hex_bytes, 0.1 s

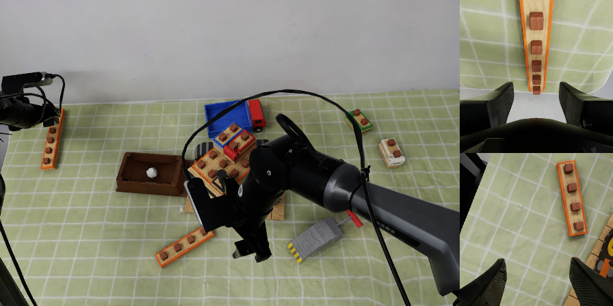R -27 579 194, -31 94 -13, -39 0 92, 57. L -507 644 526, -6 87 49, -99 0 -12, 54. Camera 711, -4 84 54, 100 5 0

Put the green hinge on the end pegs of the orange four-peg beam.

7B28367D27E17F98676D780080080080080080073E
